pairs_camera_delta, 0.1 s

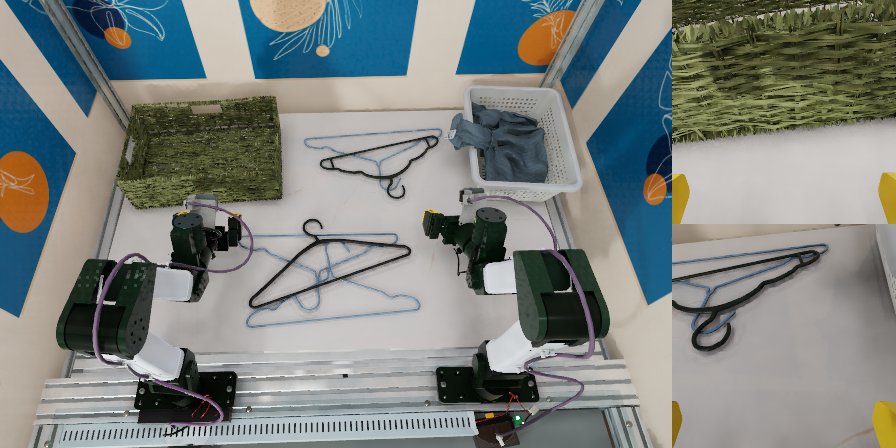R 268 -27 1042, -18 -55 81, 98 -4 19, 93. L -291 -16 1040, -3 -56 83, 100 4 7, 93. Camera 971, -1 -50 -87

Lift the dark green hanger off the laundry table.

R: position x=-5 y=-3 z=+1 rotation rx=-0.8 ry=+0.7 rz=+1.2 grip=-40 | L: position x=+6 y=+1 z=-2 rotation rx=+0.6 ry=-0.8 rz=+1.3 grip=-39
